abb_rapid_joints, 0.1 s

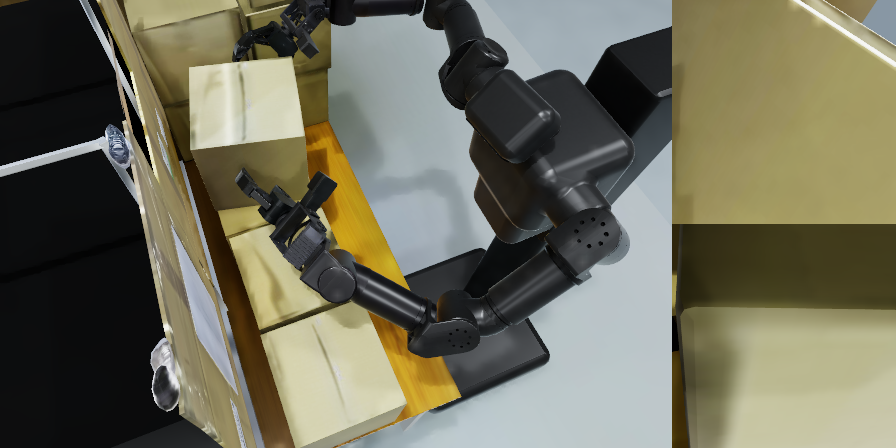R joints 56 -66 -68 -105 -3 -8 44, 466 -549 419, 82 12 -55, 57 -14 81, 103. L joints -55 5 -46 -75 -12 -11 -46, 532 -239 417, 19 -95 -25, -58 10 -81, 103. Camera 596 441 1356, -18 -46 -87, -93 36 0
T_ROB_R: MoveAbsJ [56.2,-66.3,-68.4,-104.9,-3.1,-8.0,43.7], vmax, fine, tool0;
T_ROB_R: g_MoveTo 103.0;
T_ROB_L: MoveAbsJ [-55.3,5.2,-46.5,-74.7,-12.1,-10.7,-45.6], vmax, fine, tool0;
T_ROB_L: g_MoveTo 103.0;

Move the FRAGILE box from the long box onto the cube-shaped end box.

T_ROB_R: MoveAbsJ [56.1,-67.9,-67.8,-103.7,-2.2,-8.4,42.5], vmax, fine, tool0;
T_ROB_L: MoveAbsJ [-59.9,3.3,-49.8,-67.6,-10.3,-14.9,-43.5], vmax, fine, tool0;
